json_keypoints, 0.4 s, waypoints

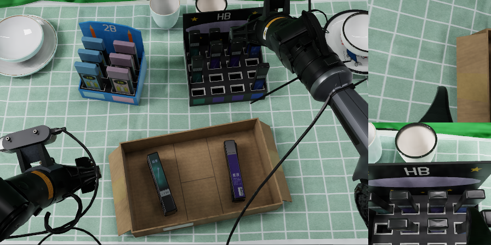R 495 -139 189, 65 8 -75, 12 -99 0, 22. L 196 198 173, 42 -13 -90, 18 -96 23, 63. Camera 4 -2 851, 39 2 -92, 1 -100 -1
{"right": {"points": [416.7, -148.6, 278.8, 492.7, -118.4, 188.5, 497.7, -160.1, 188.5]}, "left": {"points": [144.7, 214.0, 280.1, 202.9, 158.3, 182.0, 188.4, 237.6, 163.3]}}

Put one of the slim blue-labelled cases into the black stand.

{"right": {"points": [419.8, -151.9, 263.3, 498.1, -133.2, 173.8, 500.4, -153.0, 173.9]}, "left": {"points": [144.6, 214.2, 280.0, 203.0, 157.8, 182.2, 188.3, 238.1, 163.1]}}
